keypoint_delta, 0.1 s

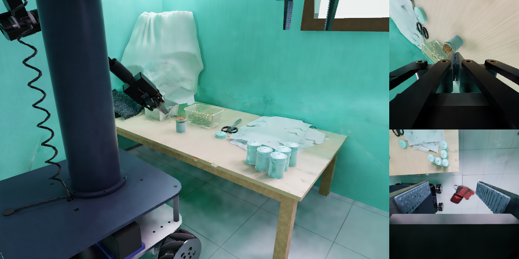R 252 8 641, 1 100 3, 73 1 -69, 84. L -128 339 1095, 52 70 48, -81 59 3, 0. Camera 452, 0 36 93, 100 0 0

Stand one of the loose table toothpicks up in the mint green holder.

R500500500500500500500500500 L520484507506493505499505494
